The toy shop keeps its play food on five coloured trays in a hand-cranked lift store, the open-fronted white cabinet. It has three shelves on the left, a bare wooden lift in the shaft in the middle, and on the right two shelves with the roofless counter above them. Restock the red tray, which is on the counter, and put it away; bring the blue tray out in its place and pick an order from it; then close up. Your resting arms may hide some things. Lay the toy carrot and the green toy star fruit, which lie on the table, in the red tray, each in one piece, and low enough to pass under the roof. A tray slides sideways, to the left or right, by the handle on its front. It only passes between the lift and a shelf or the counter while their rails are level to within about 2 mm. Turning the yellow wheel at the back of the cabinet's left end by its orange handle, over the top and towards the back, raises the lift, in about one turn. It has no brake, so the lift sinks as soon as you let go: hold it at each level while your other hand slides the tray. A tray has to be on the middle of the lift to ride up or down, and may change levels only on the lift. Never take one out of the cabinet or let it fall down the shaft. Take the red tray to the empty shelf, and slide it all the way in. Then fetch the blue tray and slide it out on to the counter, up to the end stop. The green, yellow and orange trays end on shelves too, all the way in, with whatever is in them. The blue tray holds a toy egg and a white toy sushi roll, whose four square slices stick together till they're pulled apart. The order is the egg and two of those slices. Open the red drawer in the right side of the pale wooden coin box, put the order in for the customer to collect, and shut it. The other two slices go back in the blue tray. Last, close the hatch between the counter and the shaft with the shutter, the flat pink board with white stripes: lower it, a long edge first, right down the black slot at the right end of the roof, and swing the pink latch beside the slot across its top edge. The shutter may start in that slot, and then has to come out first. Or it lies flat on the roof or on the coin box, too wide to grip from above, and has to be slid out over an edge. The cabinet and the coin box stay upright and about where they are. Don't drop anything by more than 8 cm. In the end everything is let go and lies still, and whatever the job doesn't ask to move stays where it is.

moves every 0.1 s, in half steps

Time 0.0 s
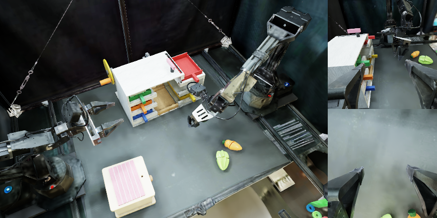C553 R529704382461591514575523561068 L460657363587502549548505413068

R505498493502490499500 L491514525500494500500
R509496486504478498500 L481528549501486502500
R514494479503472496500 L470540571502480504500
R509492484500482500500 L481528549501486502500
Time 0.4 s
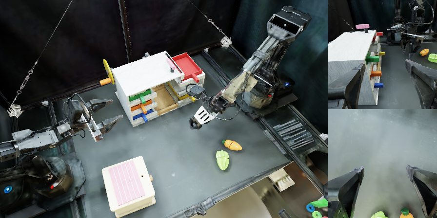C553 R531704381462592512568519570068 L456662371583503555555507417068

R508488482500480500500 L478526548499488503494
R512488480502472499500 L476530553498490505494
R511486478502472499500 L470530563498488505500
R512486476500472500500 L467526565496490505495
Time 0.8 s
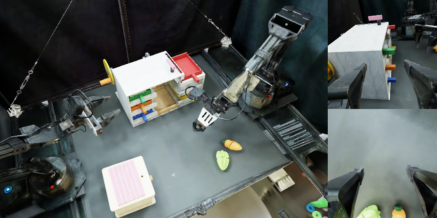C553 R533704378462592508557516581068 L452667380580506560559508420062

R512486476502470499500 L467522565496494505495
R511486478500472500500 L464516564497494504500
R511486478500474500500 L460514565497496506494
R512486476500472500500 L458514566497500506494
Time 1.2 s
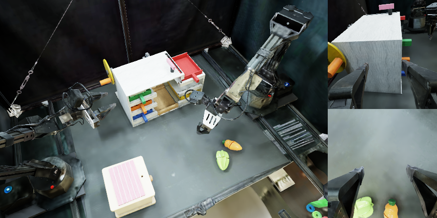C553 R535703375463593504542513590068 L446672390578512561561508421055

R512486476500472500500 L453516568495500507500
R513484473500472500500 L448514568494502506494
R511484474500472500500 L446514565494504506494
R511484474500472500500 L442514565494504506500
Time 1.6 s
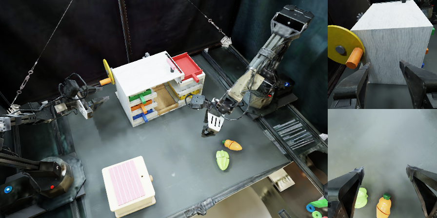C553 R538702372465594500525510596068 L438677401579519559559507419049

R505484479498482501500 L459506547496502505500
R504482478496482502500 L458506545496504505500
R503480476497478504500 L455508551494508506500
R506478472497474504500 L441510563493508508500
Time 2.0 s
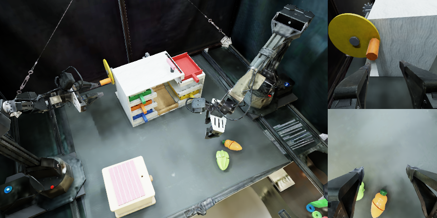C553 R540702370467594497512507599068 L430680409580525554554506416048

R502480474496480502500 L453504548497506506500
R503478471496478502500 L461510550492510506500
R504476469497472504500 L466514559489518508500
R504476469497474504500 L466512559490516510500
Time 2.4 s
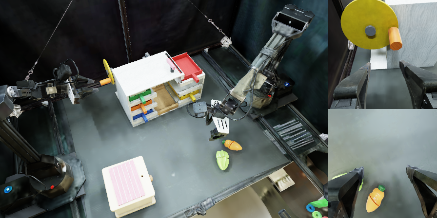C553 R542702368469595494496505600068 L424684418583533544546502411048

R507476467497470504500 L473500539497508506500
R509474461497462504500 L485492519
R512474459497458504500 L493488508
R512474459497458504500 L493486508
